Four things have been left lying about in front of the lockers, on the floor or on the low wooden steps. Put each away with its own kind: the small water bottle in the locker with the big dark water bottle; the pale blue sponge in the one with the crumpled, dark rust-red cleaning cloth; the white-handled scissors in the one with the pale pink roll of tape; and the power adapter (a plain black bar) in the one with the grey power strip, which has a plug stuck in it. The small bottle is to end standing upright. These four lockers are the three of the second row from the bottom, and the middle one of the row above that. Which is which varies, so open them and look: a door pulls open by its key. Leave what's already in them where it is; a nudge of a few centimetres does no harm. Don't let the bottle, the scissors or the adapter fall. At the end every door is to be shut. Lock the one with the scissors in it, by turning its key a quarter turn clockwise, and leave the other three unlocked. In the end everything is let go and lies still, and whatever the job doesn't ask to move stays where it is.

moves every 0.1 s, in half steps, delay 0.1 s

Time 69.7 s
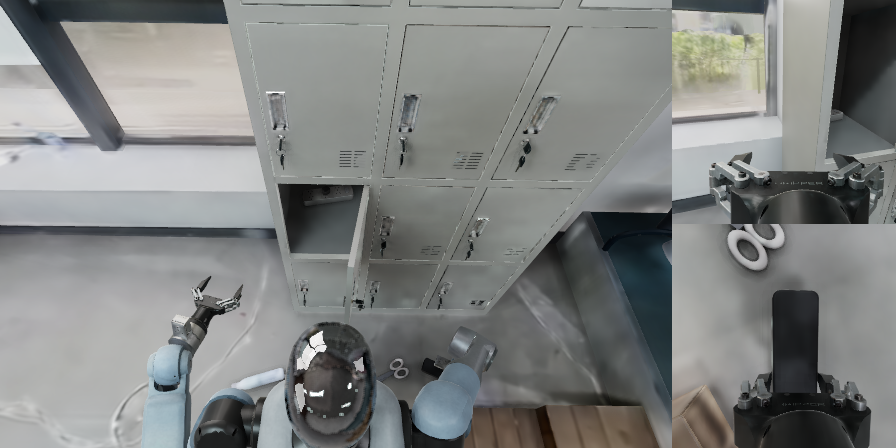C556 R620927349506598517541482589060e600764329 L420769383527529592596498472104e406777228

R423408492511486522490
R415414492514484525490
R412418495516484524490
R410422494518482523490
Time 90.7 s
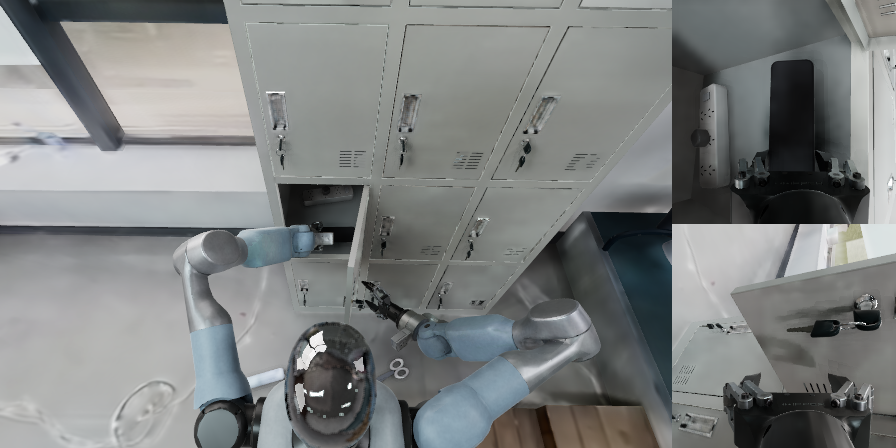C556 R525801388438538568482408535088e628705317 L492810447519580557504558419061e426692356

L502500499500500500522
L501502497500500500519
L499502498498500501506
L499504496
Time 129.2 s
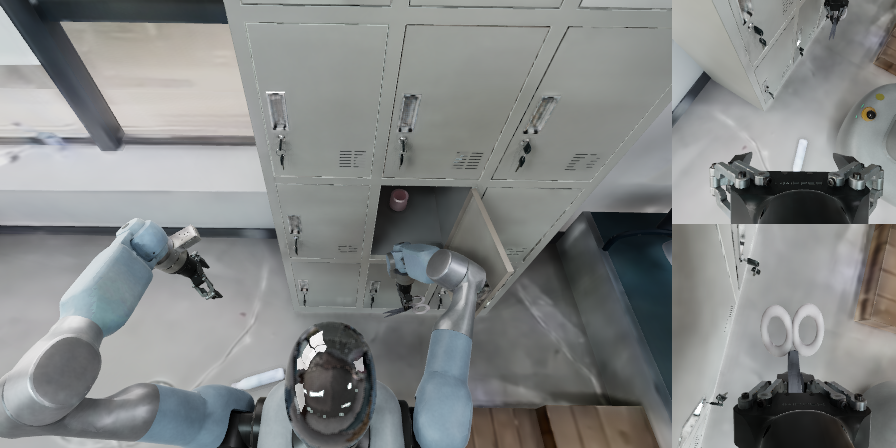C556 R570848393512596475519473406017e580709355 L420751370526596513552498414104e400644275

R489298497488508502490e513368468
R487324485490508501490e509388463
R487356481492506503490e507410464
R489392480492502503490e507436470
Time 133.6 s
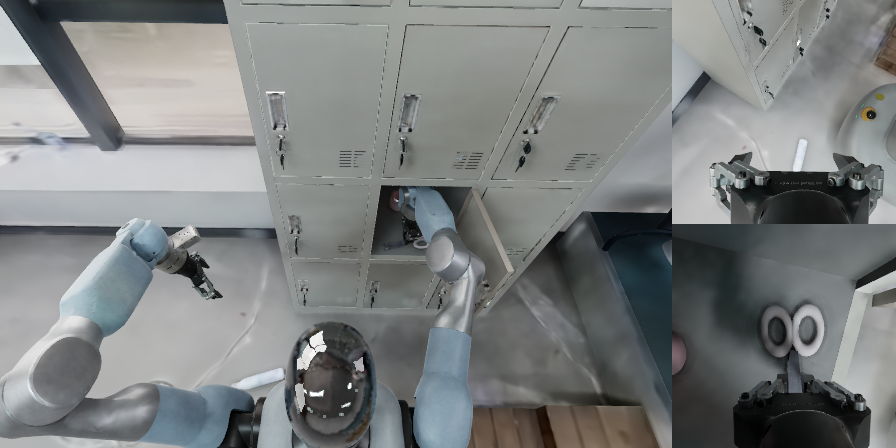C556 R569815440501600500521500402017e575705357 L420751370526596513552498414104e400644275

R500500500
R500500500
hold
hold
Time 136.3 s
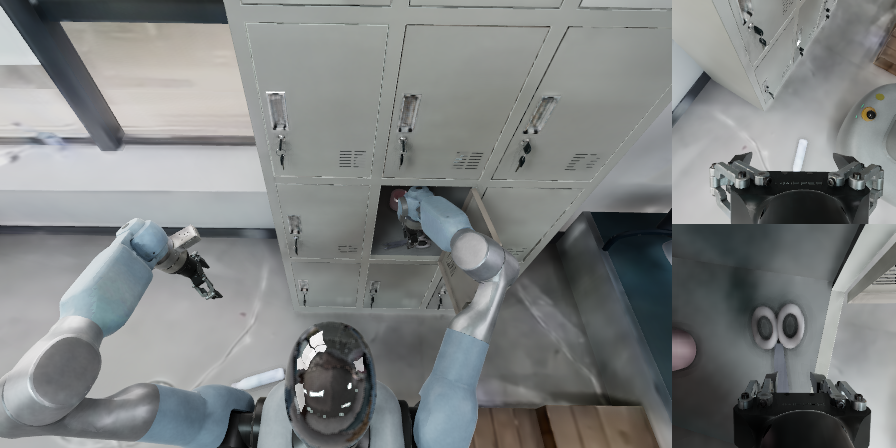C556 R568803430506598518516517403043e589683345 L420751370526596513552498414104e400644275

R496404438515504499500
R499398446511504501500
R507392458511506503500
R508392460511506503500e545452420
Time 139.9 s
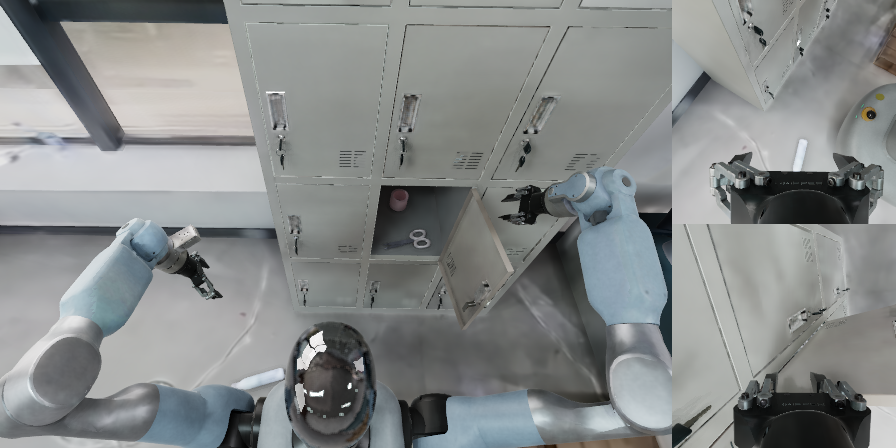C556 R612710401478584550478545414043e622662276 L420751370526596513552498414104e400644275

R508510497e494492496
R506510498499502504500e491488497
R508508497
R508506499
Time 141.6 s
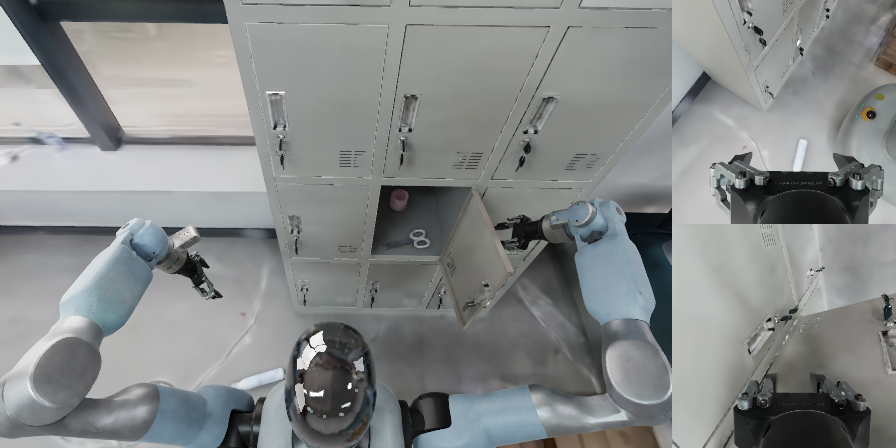C556 R614756394452581533473523406043e629676282 L420751370526596513552498414104e400644275

R494654439481502525500e527568510
R490614451489500523500e520556504
R499594454488504515500e515542499
R501518491
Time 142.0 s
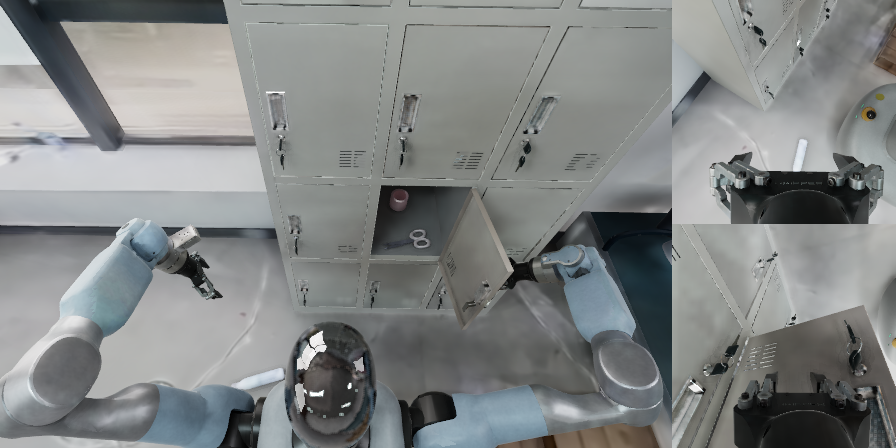C556 R613780384441576526470509405043e635689285 L420751370526596513552498414104e400644275

R497496503
hold
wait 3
R489492497
R480486496500502500500
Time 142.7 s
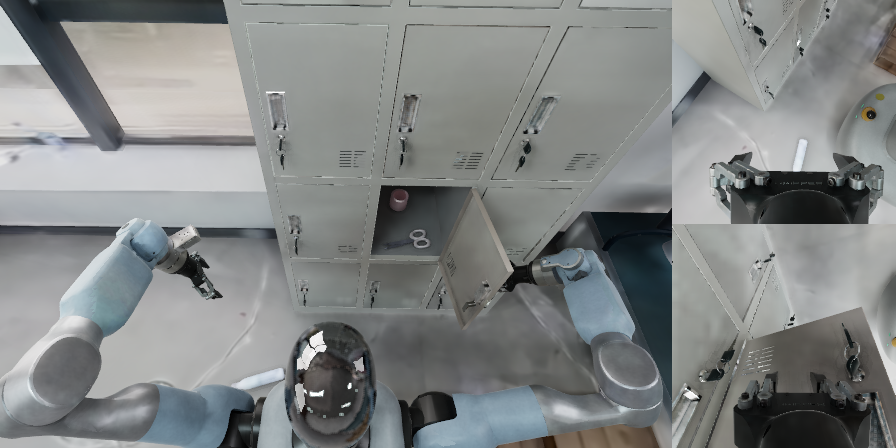C556 R612779384441576527469509405043e635689283 L420751370526596513552498414104e400644275

R472480497500504500500
R468478494500504500500e512528460
R464476493500504500500e515536455
R454470496501506504500
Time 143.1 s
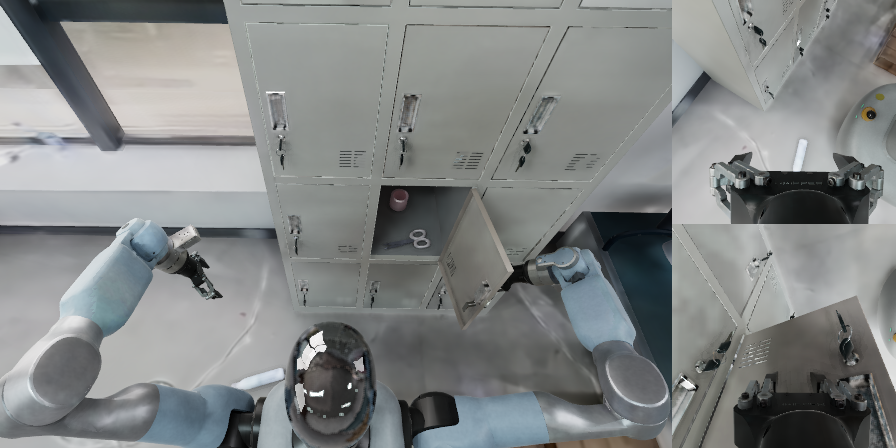C556 R607776383443577528465509407043e636690278 L420751370526596513552498414104e400644275

R451466497503506501500
R448470496501508502500
R444468497501510502500e499498471
R441466500500510500500e499498473
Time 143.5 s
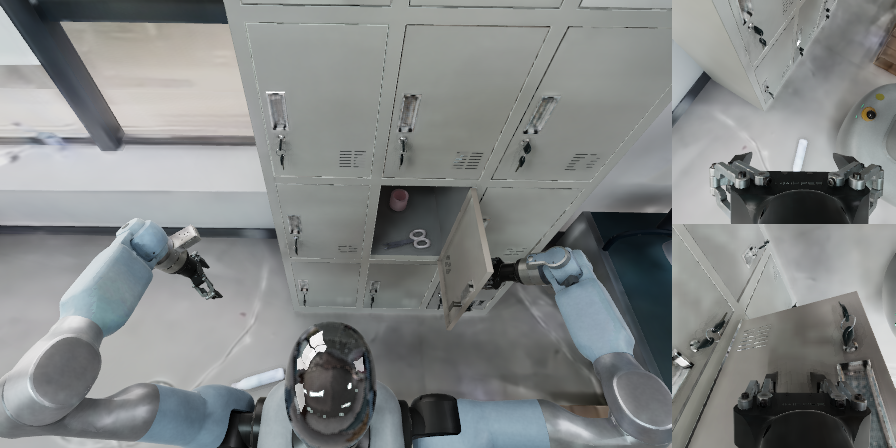C556 R598769383445576533458509410043e636690272 L420751370526596513552498414104e400644275

R436464504502510499500
R437464508502510499500
R441466511500510500500
R442464517501512502500
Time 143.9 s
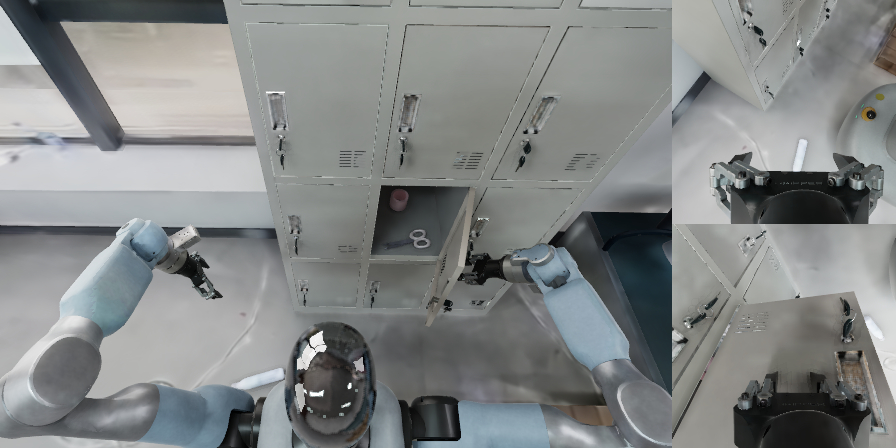C556 R587762386448577539450509414043e636689269 L420751370526596513552498414104e400644275

R444464521501512502500e504514507
R446466520500512500500e504514513
R446462526501512502500
R450462527500512500500
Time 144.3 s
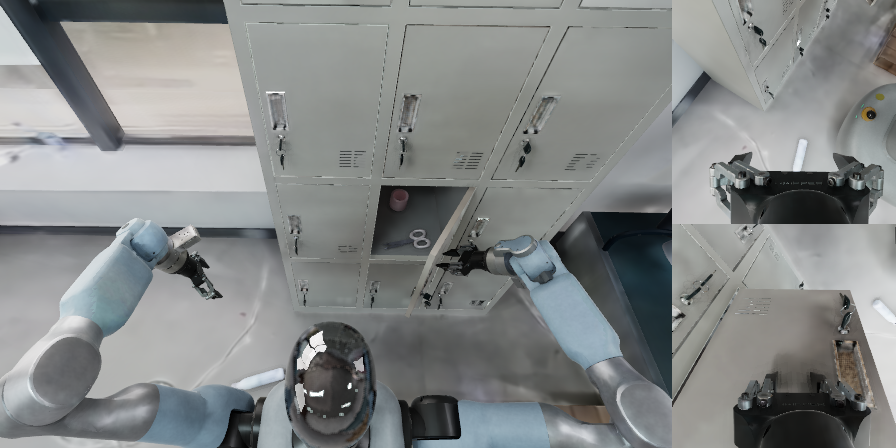C556 R577754391452576544441509420043e635688271 L420751370526596513552498414104e400644275

R456464531500512500500
R458464533502512499500
R463464535499514498500e462418532
R464464537499514498500e452406533
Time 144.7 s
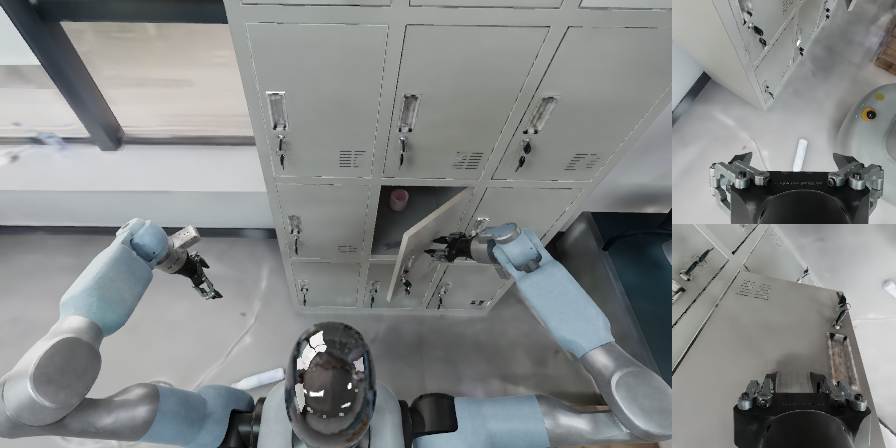C556 R568746398457576549432508427043e632680277 L420751370526596513552498414104e400644275

R474464542501514497500
R479466545500514500500
R482464546500514500500e449432531
R485466545502514499500e440426528
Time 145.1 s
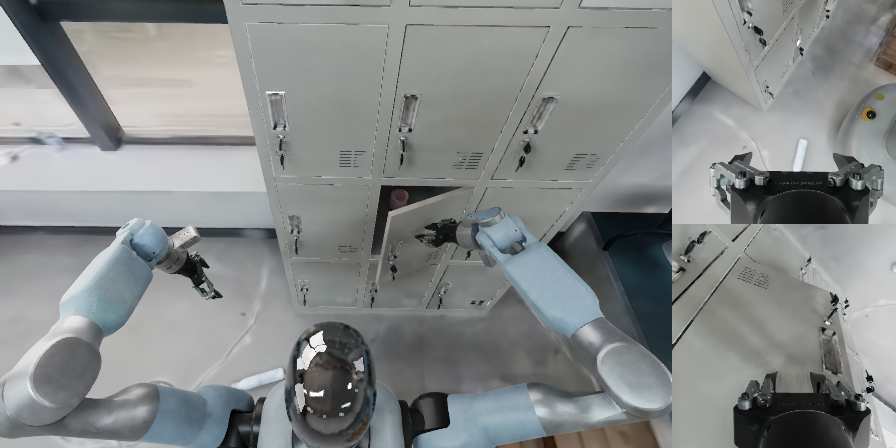C556 R562739407462576553425508434043e623666283 L420751370526596513552498414104e400644275

R494472538501512497500
R496478533499510498500
R495478531502510499500e458460518
R497478528502510499500e452456514
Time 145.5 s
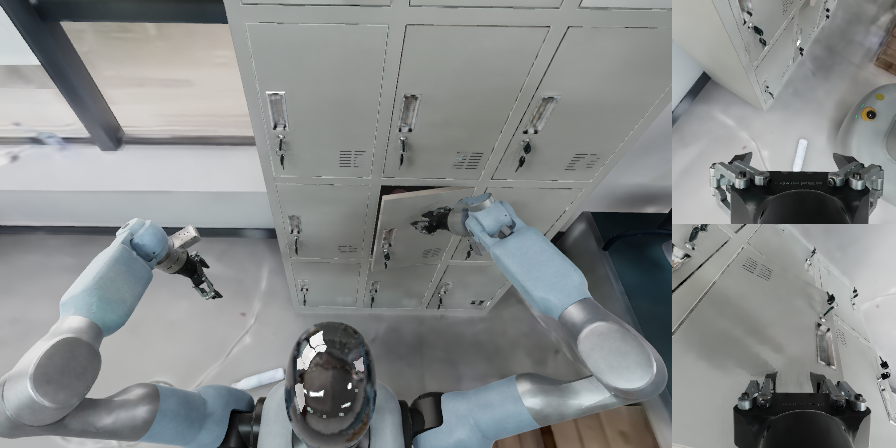C556 R560734413466576556420508440043e615656288 L420751370526596513552498414104e400644275

R503484522501510497500
R502486520502508499500
R501494510e478484505
R502498506e482486504
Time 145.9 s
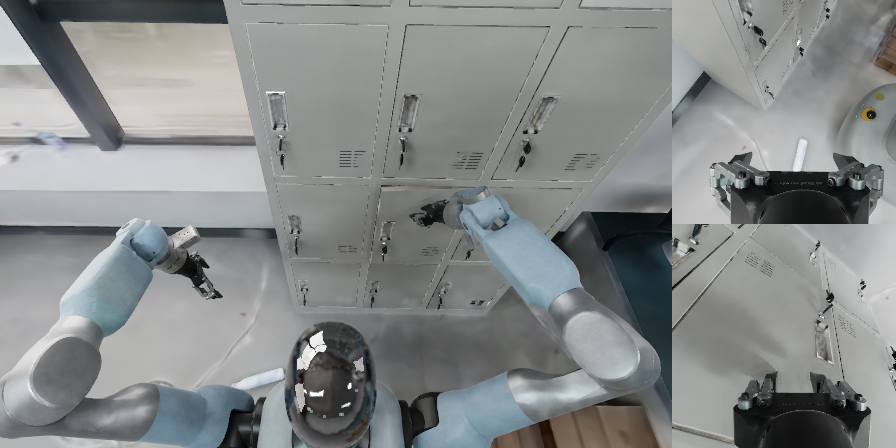C556 R559732416470576558417509445043e609651289 L420751370526596513552498414104e400644275

R503498503
R501498502
R501496502
R501496502
hold
R500498506
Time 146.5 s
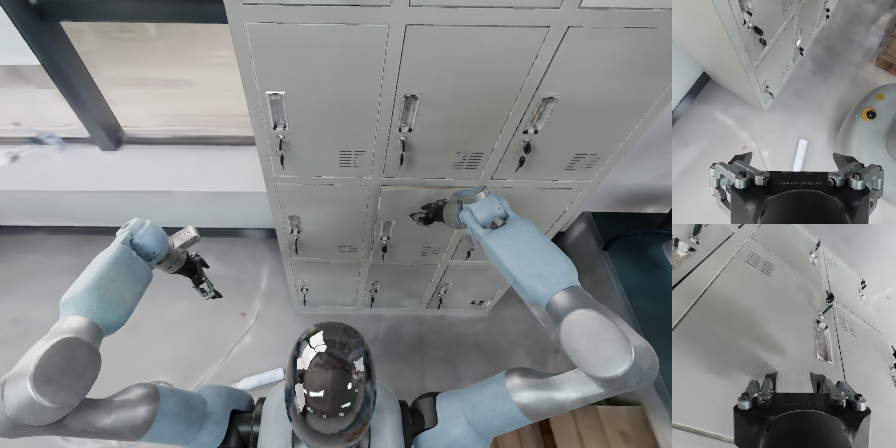C556 R560732416470576558417509445043e607650290 L420751370526596513552498414104e400644275

R501498510
R499500509e478484509
R499502509e472480509
R503502508
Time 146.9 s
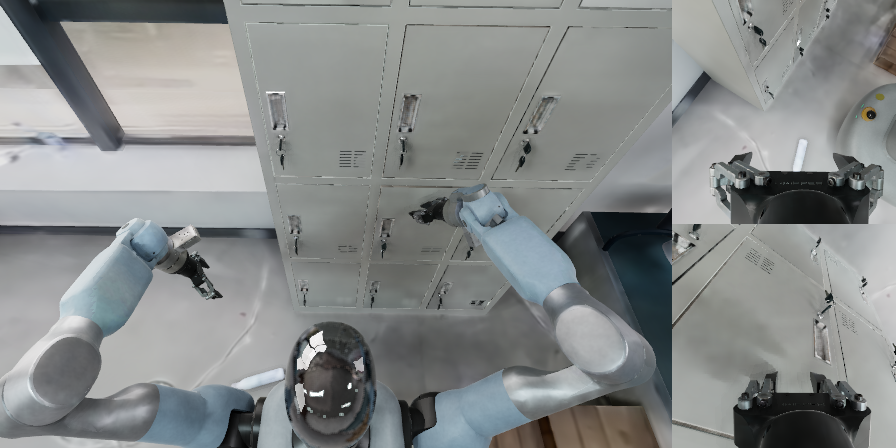C556 R559732418470576558417509445043e605648291 L420751370526596513552498414104e400644275

R504502507
R502502506
R500502506e482490508
R501502510e480488509
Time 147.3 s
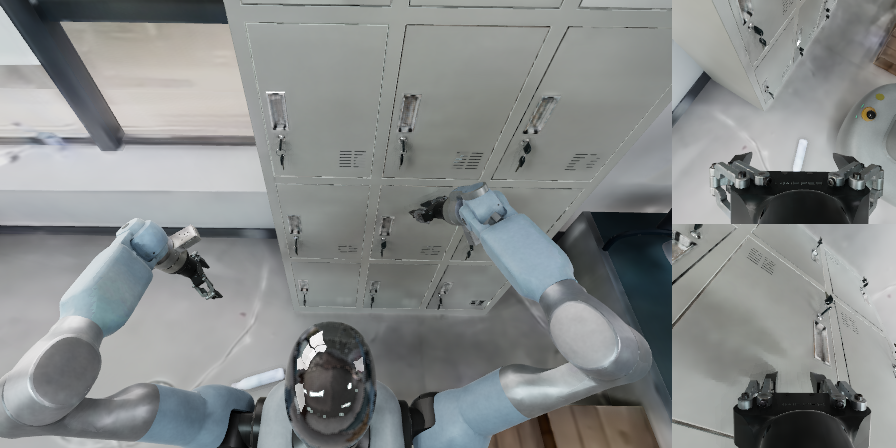C556 R559732419470576557417509444043e602647291 L420751370526596513552498414104e400644275

R500500500
R500500500500500500500
hold
hold
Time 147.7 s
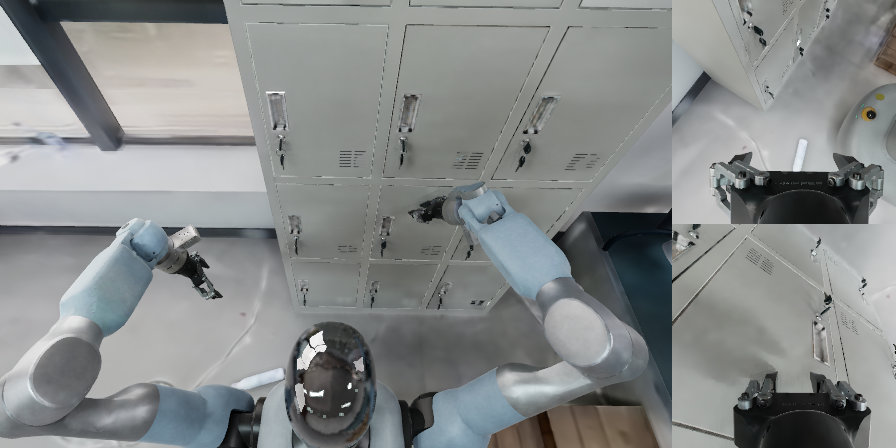C556 R559732419470576557417509444043e601645290 L420751370526596513552498414104e400644275

R499478466
R498454431
R495464447
R496494480e494492481
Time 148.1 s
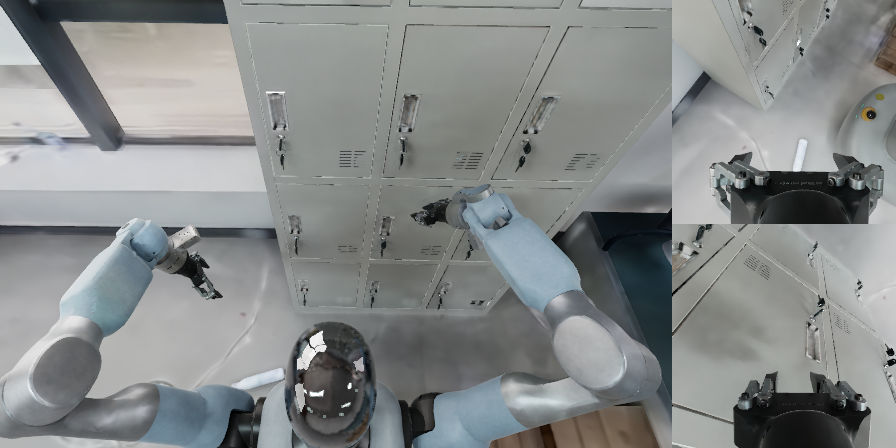C556 R559725411470576558417509445043e601644284 L420751370526596513552498414104e400644275

R500508494e493494498
R499504496
R499502496
R499502496
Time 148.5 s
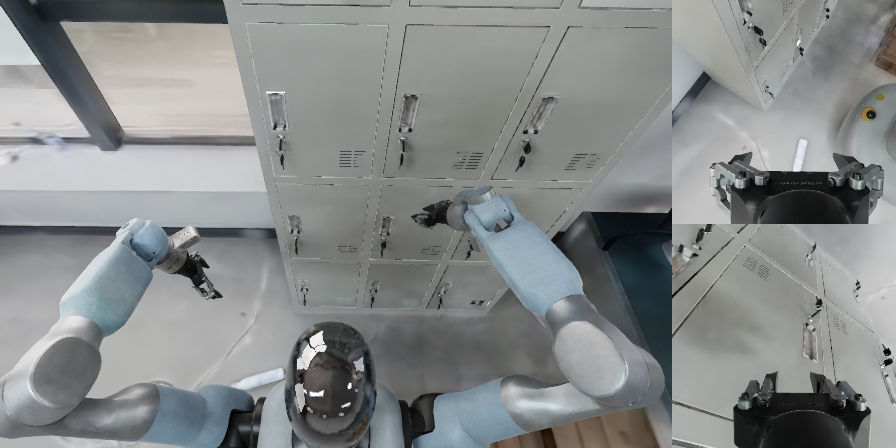C556 R559726411470576557417509444043e601644282 L420751370526596513552498414104e400644275

R499502496
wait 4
R489514504499500504500e509508510
R460546513498502520500e532528534
R427588522496506539500e559558563
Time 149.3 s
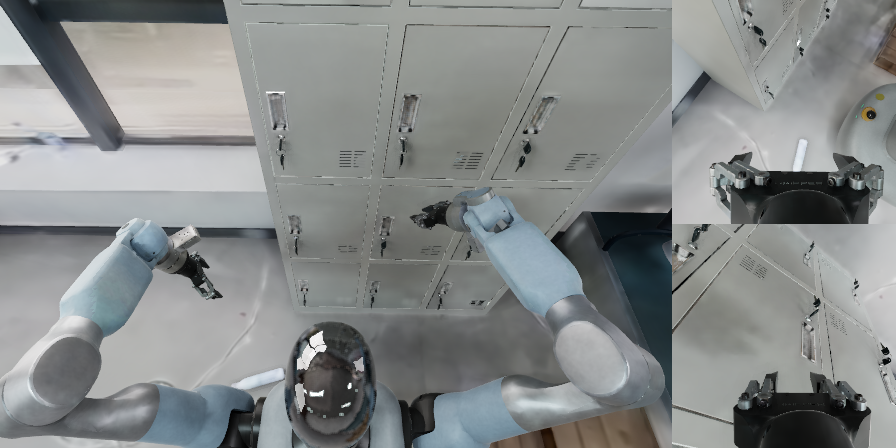C556 R556729412466574558416504445043e605648286 L420751370526596513552498414104e400644275

R416622519490516552500e581588579
R426638512484530560500e590616576
R452642501478542562500e589632559
R484642489472548556500e580634537
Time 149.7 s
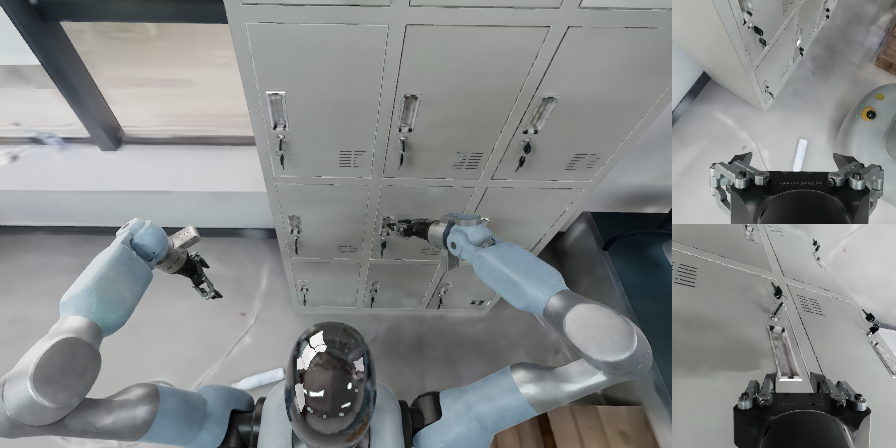C556 R543753417450561562413464465043e620667297 L420751370526596513552498414104e400644275

R507632477468550544500e564622515
R520610470471544533500e546596499
R515570474481526519500e527558493
R506530487492510507500e511524496
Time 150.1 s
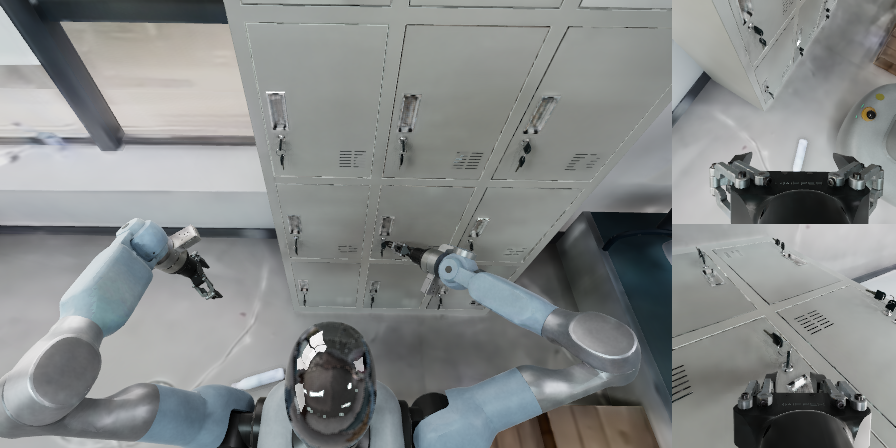C556 R547774413455561565420441500043e630686300 L420751370526596513552498414104e400644275

R499506498
hold
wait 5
R491510518e488494527
R465534547e461486580
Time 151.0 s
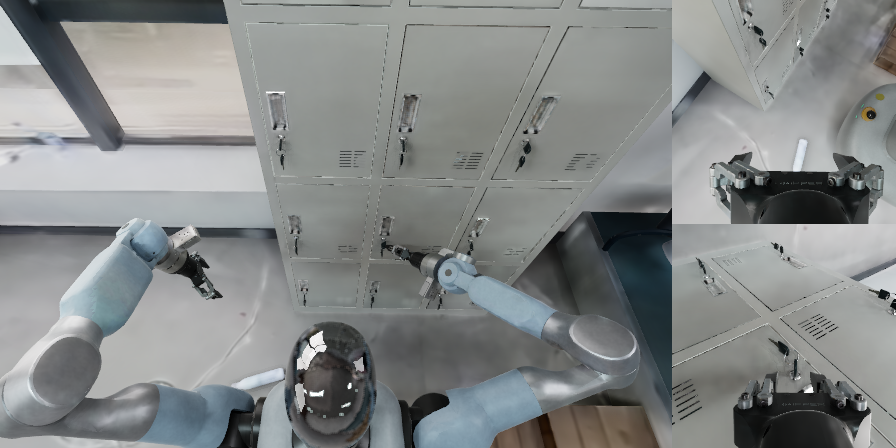C556 R546775413455561565420440501043e629687303 L420751370526596513552498414104e400644275

R456542557e453488593
R477528531e473498553
R497508509
R501498504
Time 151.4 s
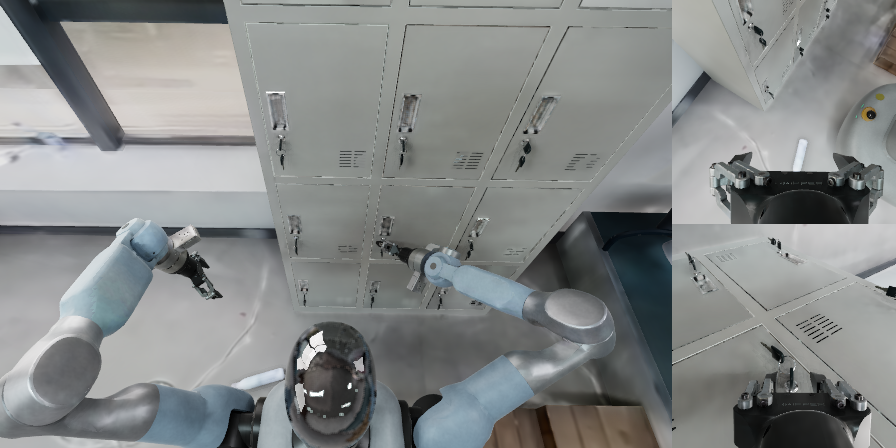C556 R540781420455561565420440501043e624686313 L420751370526596513552498414104e400644275

hold
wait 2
R501500502500500500460
R501500502500500500460
R501500502500500500468
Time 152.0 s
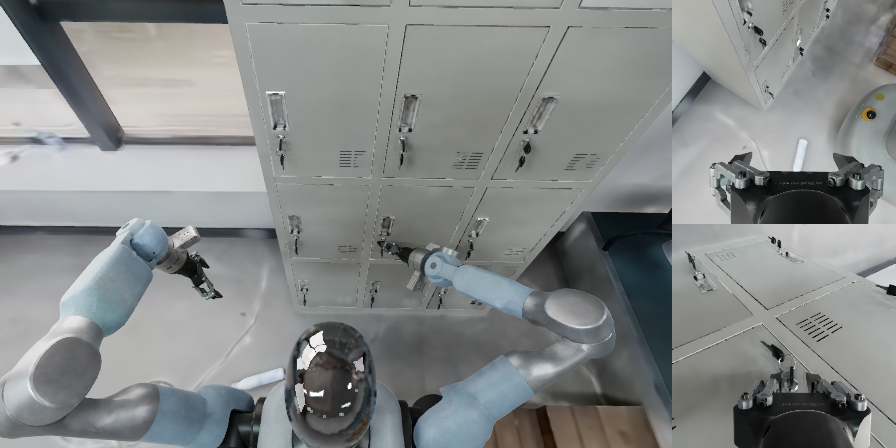C556 R540781420455561565420440501012e624686313 L420751370526596513552498414104e400644275

R500500500500500500488
R496496499
R497496499
R497496499
R496496499501500516496
R496494499501500534496
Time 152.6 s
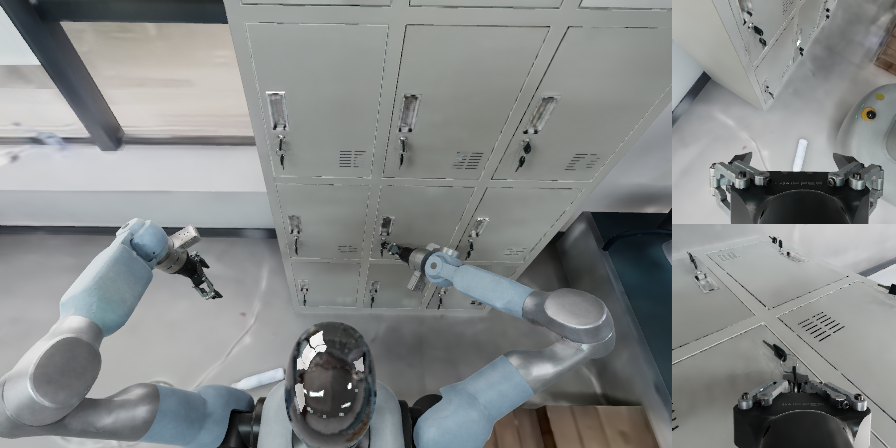C556 R540781420451558565425434502005e626689312 L420751370526596513552498414104e400644275

R496496499501500540496
R496496501502500539496
R496496501502500539496
R496496501501498540496
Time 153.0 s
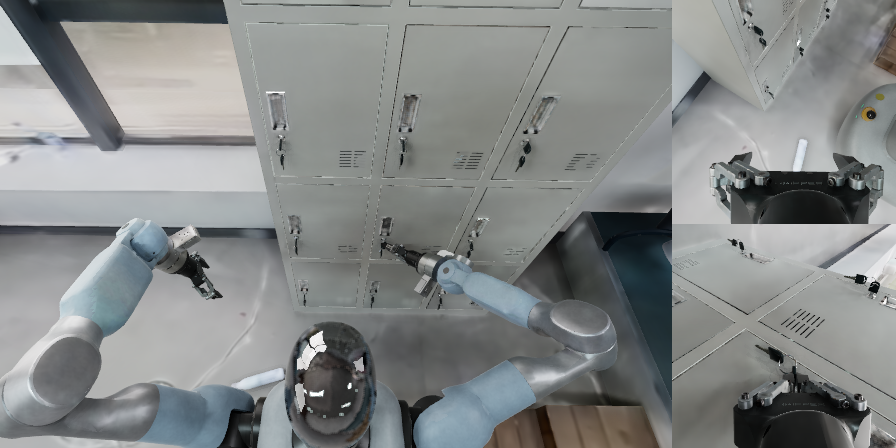C556 R540780420438543566443418501005e629696310 L420751370526596513552498414104e400644275

R498496501501498540496
R498496501501500540496
R498498501500500538496
R498498501500500538496
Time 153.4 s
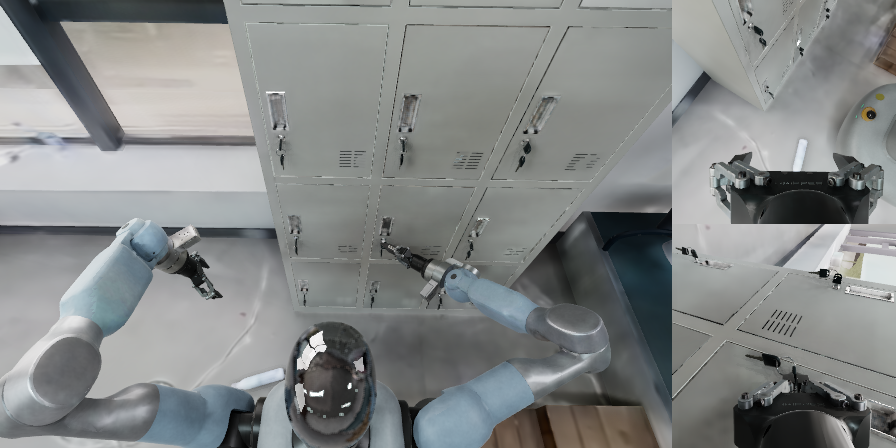C556 R540780420428524565469405501005e630704312 L420751370526596513552498414104e400644275

R498498501502500539496
R498498501502500539496
R498500501500500538496
R499500503500500538496
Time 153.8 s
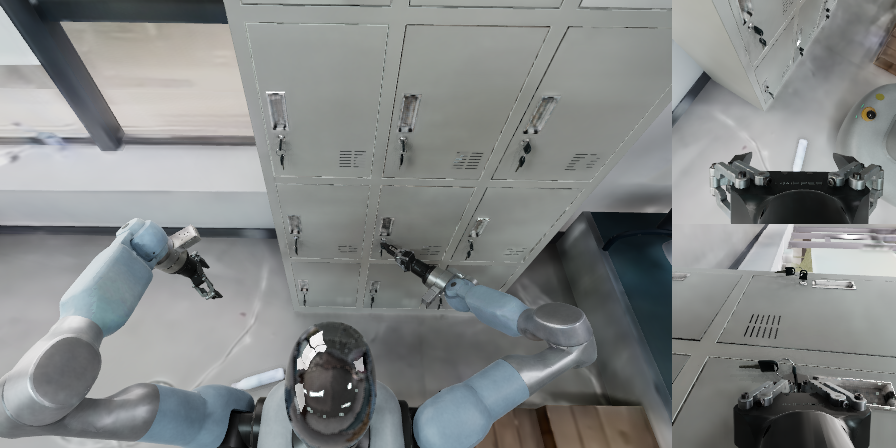C556 R541779420425502566496400500004e628712317 L420751370526596513552498414104e400644275

R498500501500500538496
R498500501502500537496
R498500501502498537496
R498500501500498538496
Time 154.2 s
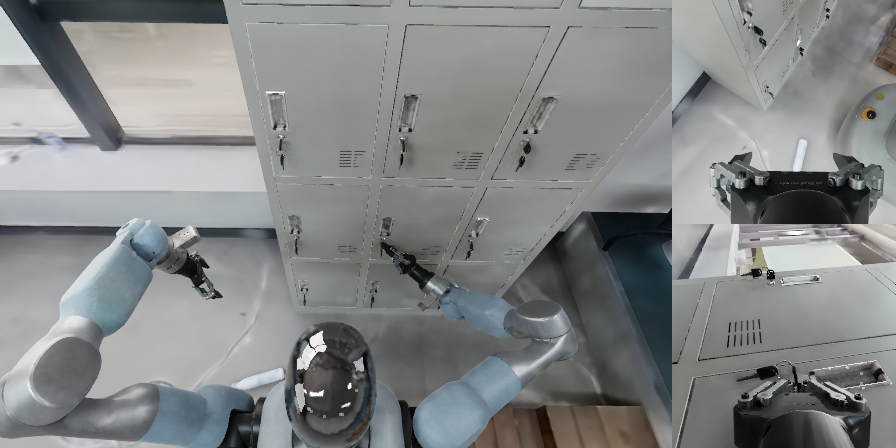C556 R541778420427481566524403499004e624722323 L420751370526596513552498414104e400644275

R499502503500500538496
R498502501502500537496
R498502501502500537496
R498502501500500538496e480580496
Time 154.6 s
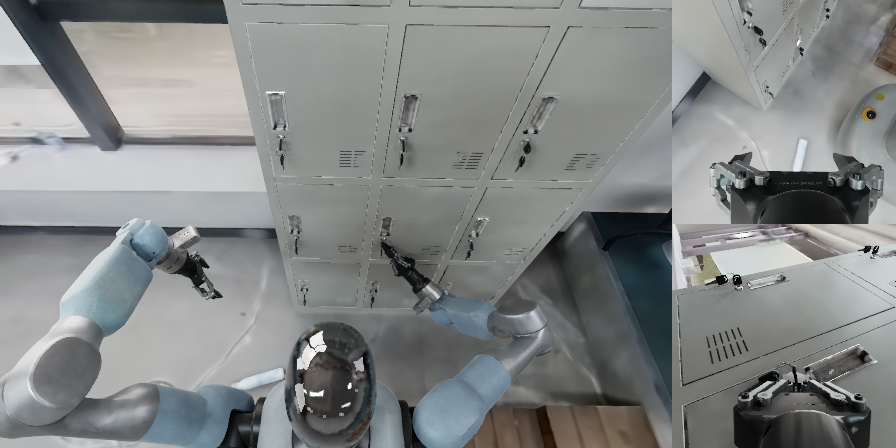C556 R542778420435461566551414498004e619734327 L420751370526596513552498414104e400644275

R498502501500500538496e482584489
R497502499502498537496
R497504499501498523496
R496504499500500506494e494518496
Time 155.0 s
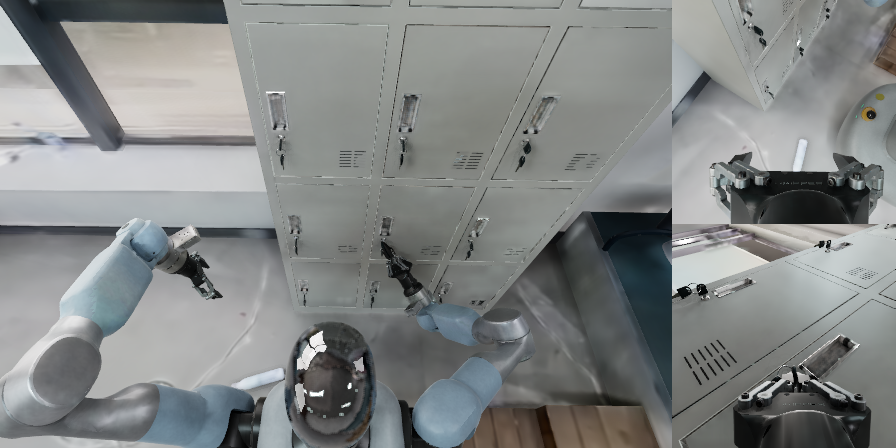C556 R542777420447446565570428498007e615746327 L420751370526596513552498414104e400644275

R496504499499500498494e502508493
R496504499499500498494
R496504499
R496504499
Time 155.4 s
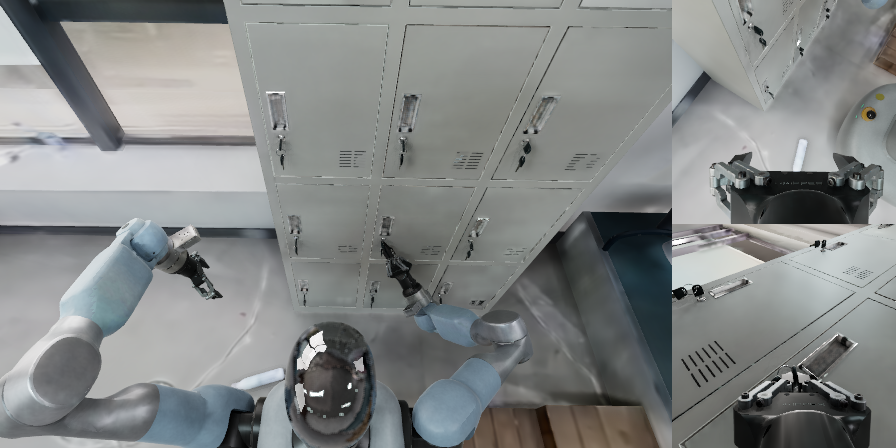C556 R542777420447446565570428498007e614748327 L420751370526596513552498414104e400644275

R496504499
R496504499
R496504499499498498514
R496504499499498498508
R497506499499500498505
R499506498
R499506498
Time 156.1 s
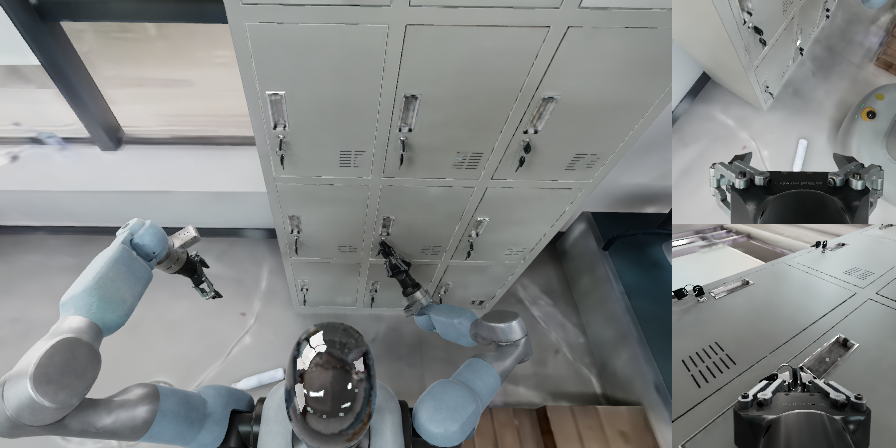C556 R542777421446446565569428498014e614748327 L420751370526596513552498414104e400644275

R499504498
R506508494
R511512488
R514514485
